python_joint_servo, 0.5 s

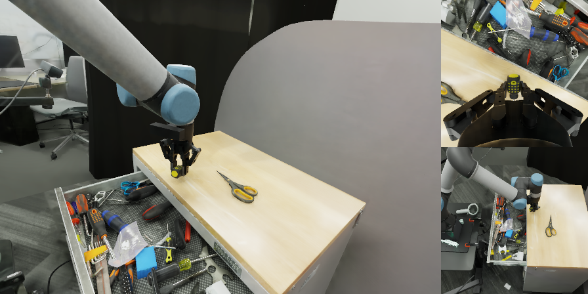R joints -179 -57 98 -131 -90 153, 623 143 40, -1 0 -100, -47 88 0, 29. Camera 318 -375 390, 61 68 -41, 77 -64 9
arm.servo_j([-3.127, -1.000, 1.714, -2.281, -1.571, 2.665])
arm.gripper.move(0.029)

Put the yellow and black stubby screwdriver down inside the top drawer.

arm.servo_j([-3.057, -1.208, 1.848, -2.212, -1.571, 2.737])
arm.gripper.move(0.000)
